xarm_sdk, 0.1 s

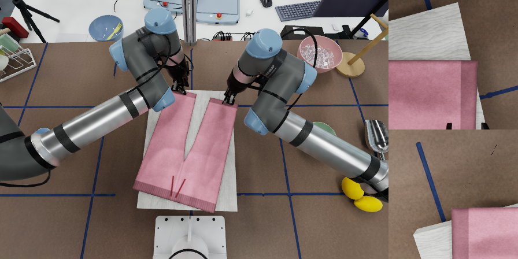R 568 -148 130, 5 16 -99, -96 29 0, 38. L 615 21 132, -5 -17 -98, 96 -28 0, 38. Camera 193 -18 797, 34 0 -94, -1 -100 0
right.set_servo_cartesian([567.8, -148.0, 129.7, 179.8, 9.8, -106.6])
right.set_gripper_position(370)
left.set_servo_cartesian([615.2, 21.3, 131.8, 179.9, 10.0, 73.6])
left.set_gripper_position(368)

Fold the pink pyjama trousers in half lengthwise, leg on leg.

right.set_servo_cartesian([569.4, -137.5, 114.1, 179.7, 9.8, -106.7])
right.set_gripper_position(369)
left.set_servo_cartesian([612.6, 11.3, 116.1, 179.8, 9.9, 73.7])
left.set_gripper_position(366)
